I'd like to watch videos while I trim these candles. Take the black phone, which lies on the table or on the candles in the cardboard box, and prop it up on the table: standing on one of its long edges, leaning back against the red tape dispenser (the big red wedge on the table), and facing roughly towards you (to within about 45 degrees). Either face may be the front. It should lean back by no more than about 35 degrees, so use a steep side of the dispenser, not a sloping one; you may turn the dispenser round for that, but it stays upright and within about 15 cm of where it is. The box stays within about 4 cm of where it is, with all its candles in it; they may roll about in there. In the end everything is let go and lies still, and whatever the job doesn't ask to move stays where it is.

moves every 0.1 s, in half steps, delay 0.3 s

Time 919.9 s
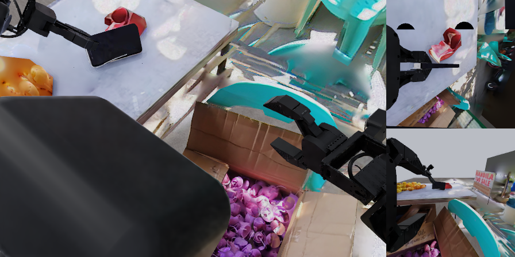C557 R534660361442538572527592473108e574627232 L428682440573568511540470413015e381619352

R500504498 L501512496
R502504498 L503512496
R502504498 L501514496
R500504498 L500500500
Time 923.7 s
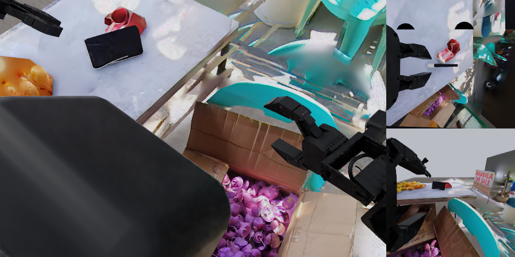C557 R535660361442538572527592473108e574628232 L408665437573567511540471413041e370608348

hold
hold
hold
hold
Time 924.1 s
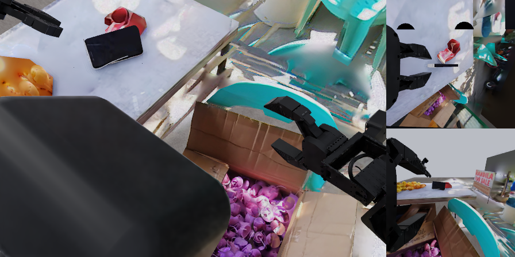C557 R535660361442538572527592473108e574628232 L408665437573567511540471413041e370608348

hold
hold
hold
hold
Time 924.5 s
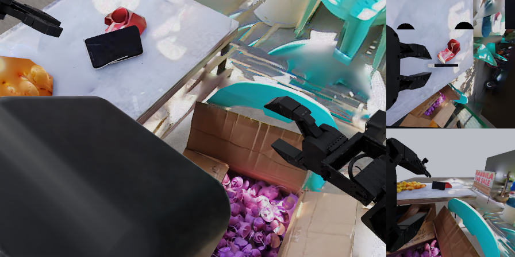C557 R535660361442538572527592473108e574628232 L408665437573567511540471413041e370608348

hold
hold
hold
hold
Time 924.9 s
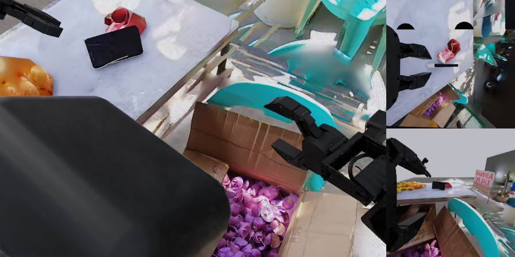C557 R535660361442538572527592473108e574628232 L408665437573567511540471413041e370608348

done
